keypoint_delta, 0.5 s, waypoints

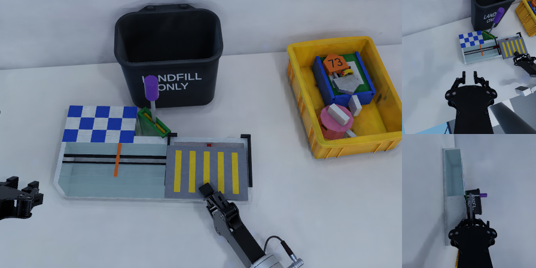R 9 659 280, -56 -4 83, 6 -100 -1, 6. L -242 537 236, 13 77 62, 98 1 -21, 23. Camera 744, 0 86 51, 100 0 0

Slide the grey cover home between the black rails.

R501507501502496501502508501 L499499501505500501496500502
